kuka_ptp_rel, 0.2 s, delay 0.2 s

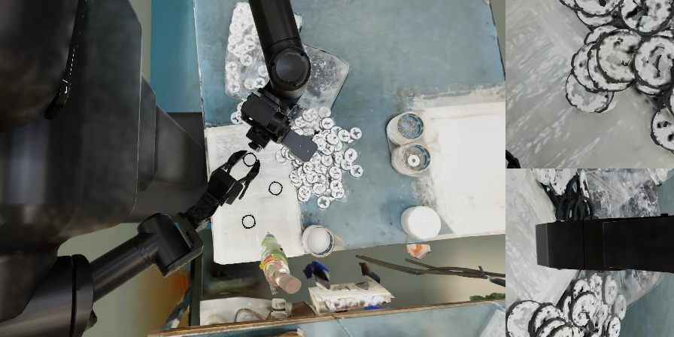R joints 34 -24 24 -113 8 7 20, 235 -22 40, 53 68 -50, 79 -61 0, 37. L joints -54 29 -86 -101 132 51 78, 271 32 63, -1 0 -100, -58 -82 0, 35. Camera 245 -121 837, 0 9 -100, 100 0 0

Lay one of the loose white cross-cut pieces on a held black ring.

R: PTP_REL {A1 -2.46, A2 1.19, A3 1.34, A4 2.12, A5 0.63, A6 0.26, A7 0.42}
R: GRIP(25.9)
L: PTP_REL {A1 -0.47, A2 -0.14, A3 -0.65, A4 0.19, A5 -0.01, A6 -0.30, A7 -0.47}
L: GRIP(25.5)
